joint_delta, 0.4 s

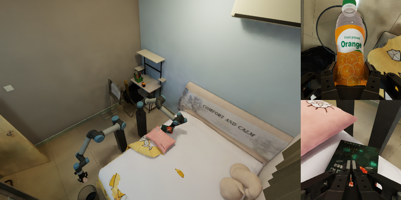R joints -346 -33 57 -66 -114 -200, -588 -432 756, 56 56 -62, 71 -71 0, 1. L joints -79 -18 61 -140 -71 82, -360 1015 554, -34 6 -94, 31 -93 -17, 49. Camera -1479 746 2666, 57 -47 -67, -65 -76 -1

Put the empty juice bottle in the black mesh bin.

R500500501500500500499 L490547473464545496460
